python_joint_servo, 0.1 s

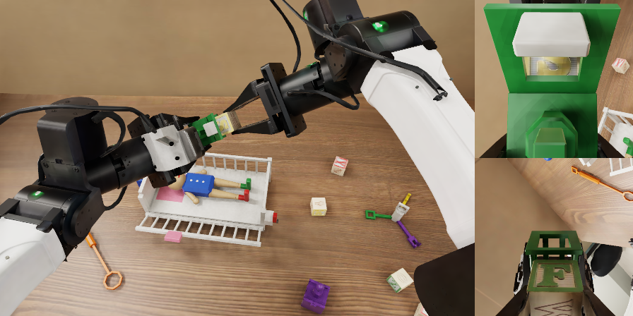R joints 21 113 123 -71 -53 77, 366 30 326, -1 86 -52, -67 -39 -64, 29. L joints -9 70 52 0 37 53, 359 91 297, 65 -72 -25, -66 -38 -64, 39. Camera 7 -5 703, 60 6 -80, 5 -100 -4
right.servo_j([0.364, 1.969, 2.141, -1.234, -0.928, 1.338])
right.gripper.move(0.029)
left.servo_j([-0.164, 1.222, 0.900, -0.004, 0.642, 0.930])
left.gripper.move(0.039)

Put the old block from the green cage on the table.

right.servo_j([0.311, 1.974, 2.180, -1.339, -0.947, 1.253])
right.gripper.move(0.027)
left.servo_j([-0.168, 1.221, 0.896, -0.003, 0.631, 0.928])
left.gripper.move(0.027)
